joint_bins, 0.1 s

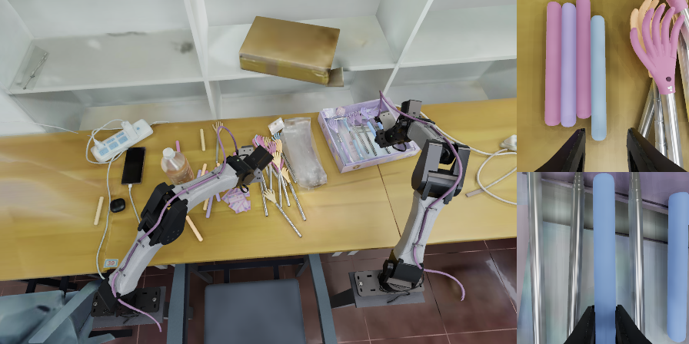R joints -17 133 99 -32 -14 -27, 521 -513 38, 44 12 -89, 24 -97 -1, 11. L joints -50 144 120 -45 -23 -48, 411 11 44, 51 0 -86, 3 -100 2, 27. Camera -85 -15 974, 47 -1 -88, -7 -100 -2

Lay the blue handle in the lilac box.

128 128 128 128 128 128 0 128 128 127 129 128 128 80
